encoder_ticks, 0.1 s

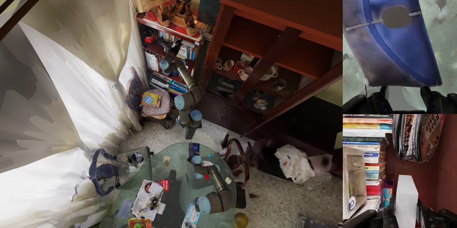R joints 21 -82 94 -190 -144 -268, 47 -1014 615, -66 -75 -1, 0 -1 100, 33. L joints 5 -84 138 -144 -90 209, 111 25 21, 0 0 -100, -84 54 0, 54. Camera 366 152 2058, -6 -32 -94, -98 19 0
2282,1112,3117,-119,410,-1006,33,2100,1091,3614,409,1028,4430,54

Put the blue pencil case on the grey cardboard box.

2268,1121,3107,-125,419,-1010,0,2090,1102,3602,412,1028,4419,54
